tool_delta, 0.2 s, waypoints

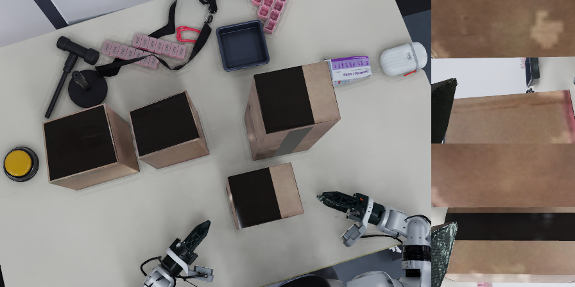R 244 1442 90, -95 1 33, -1 -100 1, 82. L -22 1440 26, 65 0 76, 0 100 0, 82. Camera 1547, 0 99 15, 100 0 0

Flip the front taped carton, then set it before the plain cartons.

R503500500500503501500 L504500501500503500500
